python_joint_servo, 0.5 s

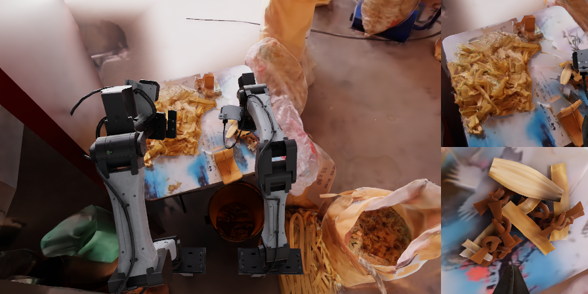R joints 9 125 114 -67 0 -75, 468 -86 109, 20 3 -98, 98 -11 19, 0. L joints 10 73 104 -71 12 10, 307 178 399, 77 -7 -63, -10 -100 -1, 98. Camera -101 0 974, 48 1 -88, 1 -100 0
right.servo_j([0.157, 2.190, 1.988, -1.164, 0.003, -1.311])
right.gripper.move(0.000)
left.servo_j([0.179, 1.271, 1.807, -1.235, 0.207, 0.179])
left.gripper.move(0.098)

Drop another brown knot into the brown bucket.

right.servo_j([0.127, 2.379, 2.288, -1.277, -0.017, -0.943])
right.gripper.move(0.034)
